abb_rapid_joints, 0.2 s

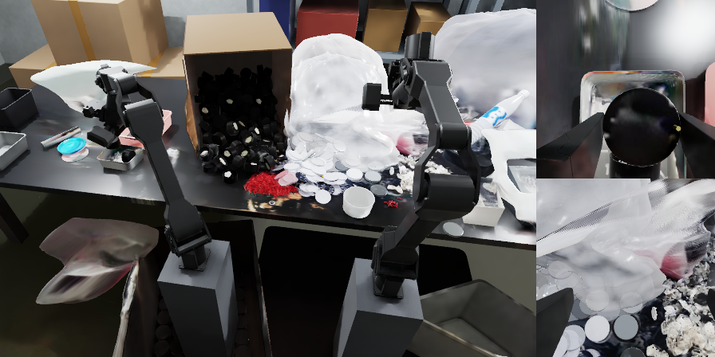R joints 1 70 74 -44 1 0, 354 -228 271, 75 -1 -66, 0 -100 2, 86. L joints 42 126 109 -54 -17 -42, 341 602 86, 4 42 -90, 100 -7 1, 43. Camera -485 -30 714, 75 12 -65, 16 -99 0
T_ROB_R: MoveAbsJ [0.8,70.3,73.6,-44.2,1.0,-0.3], vmax, fine, tool0;
T_ROB_R: g_MoveTo 86.0;
T_ROB_L: MoveAbsJ [42.0,126.0,108.9,-53.9,-16.7,-41.6], vmax, fine, tool0;
T_ROB_L: g_MoveTo 42.6;

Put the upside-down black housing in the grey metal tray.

T_ROB_L: MoveAbsJ [42.0,126.8,107.4,-51.7,-16.8,-42.1], vmax, fine, tool0;
T_ROB_L: g_MoveTo 36.6;
